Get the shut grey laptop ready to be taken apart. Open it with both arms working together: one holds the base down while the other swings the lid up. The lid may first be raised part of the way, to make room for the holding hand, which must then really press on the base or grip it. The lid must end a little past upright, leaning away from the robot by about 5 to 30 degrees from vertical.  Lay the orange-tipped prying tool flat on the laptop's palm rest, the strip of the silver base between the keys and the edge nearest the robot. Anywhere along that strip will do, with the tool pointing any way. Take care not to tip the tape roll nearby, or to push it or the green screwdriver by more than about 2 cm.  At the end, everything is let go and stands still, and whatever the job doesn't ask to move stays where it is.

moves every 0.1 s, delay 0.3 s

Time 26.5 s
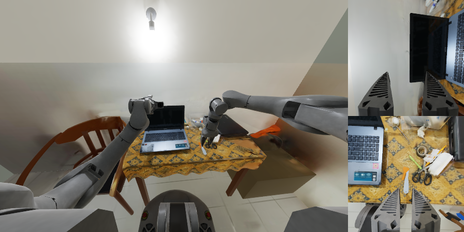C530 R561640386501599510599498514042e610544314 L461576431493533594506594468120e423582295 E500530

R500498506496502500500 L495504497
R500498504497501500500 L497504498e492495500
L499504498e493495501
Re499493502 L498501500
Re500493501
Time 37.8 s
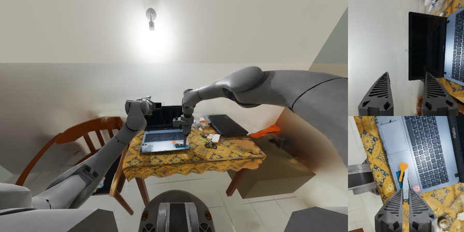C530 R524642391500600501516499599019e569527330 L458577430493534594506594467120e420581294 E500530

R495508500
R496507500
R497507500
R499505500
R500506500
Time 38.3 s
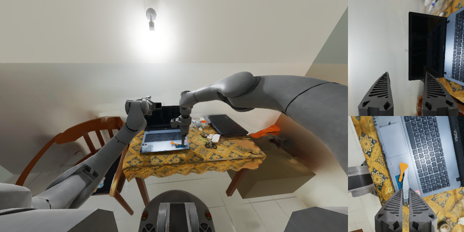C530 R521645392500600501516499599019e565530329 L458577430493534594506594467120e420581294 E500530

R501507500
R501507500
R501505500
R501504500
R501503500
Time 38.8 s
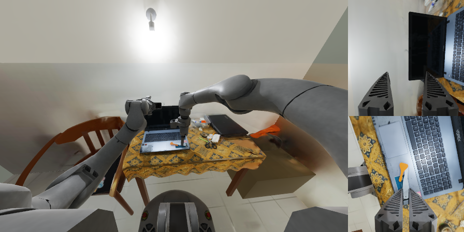C530 R520646392500600501516499599019e563532329 L458577430493534594506594467120e420581294 E500530

R501502500
R501502500
R501502500
R501502500
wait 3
R500501500500499500517
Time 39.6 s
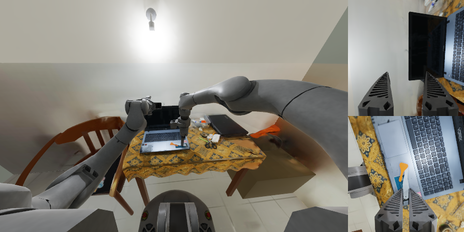C530 R520647392500600501516499599019e563533329 L458577430493534594506594467120e420581294 E500530

R500501500500499500517
R500500499500500500511
hold
hold
hold
hold
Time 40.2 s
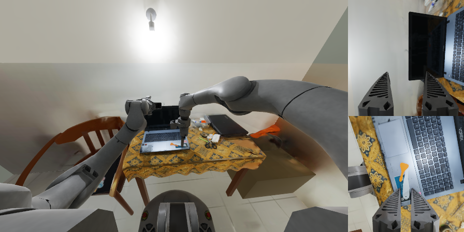C530 R520648392500600501515499599034e563533329 L458577430493534594506594467120e420581294 E500530

R500493500
R500486500
R504479490
R508476478
R509471482
R507468490
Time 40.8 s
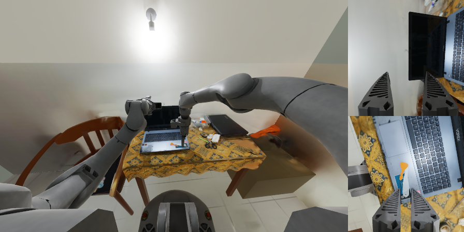C530 R521646392501600501515499599035e564531329 L458577430493534594506594467120e420581294 E500530

R502479497
R499491501
R498498500
R497499500
R497499500
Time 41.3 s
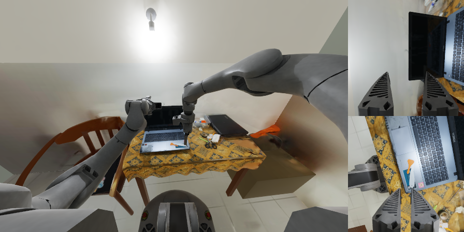C530 R525634384501600501515499599035e574517329 L458577430493534594506594467120e420581294 E500530

R497499501
R498499501
hold
hold
hold
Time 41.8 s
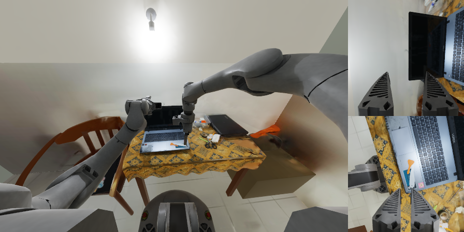C530 R525634384501600501515499599035e574517329 L458577430493534594506594467120e420581294 E500530

hold
hold
hold
hold
hold
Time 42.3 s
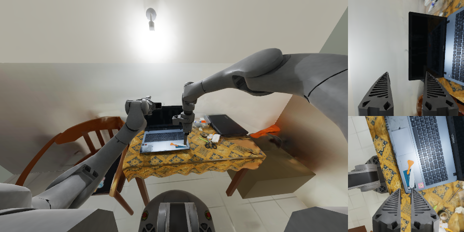C530 R524634384500600501515499599035e574517329 L458577430493534594506594467120e420581294 E500530

hold
hold
hold
hold
hold
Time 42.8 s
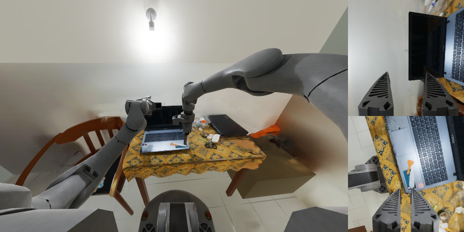C530 R524634384500600501515499599035e574517329 L458577430493534594506594467120e420581294 E500530

done
